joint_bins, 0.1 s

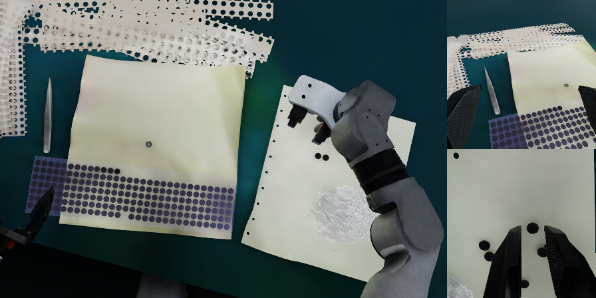R joints -63 -39 48 31 -1 52 68, 337 -169 20, 7 17 -98, 87 -50 -2, 18. L joints 6 28 58 -32 -16 51 -72, 229 278 157, 87 -38 -31, -38 -92 6, 82. Camera 149 -1 864, 17 0 -98, 0 -100 0

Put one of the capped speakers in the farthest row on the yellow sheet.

129 128 128 128 128 127 127 57 128 128 128 128 128 128 128 255
